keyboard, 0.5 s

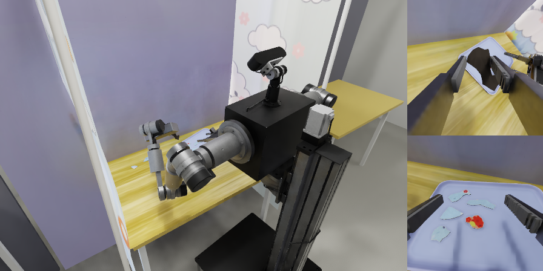R -1 861 1238, -72 47 52, 59 1 81, 84. L -174 755 1123, 27 57 77, 91 -42 -1, 32. Camera 940, 0 56 83, 100 0 0

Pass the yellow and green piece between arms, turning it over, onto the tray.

L> d43 r66 s15 i17 e13 j9 x4
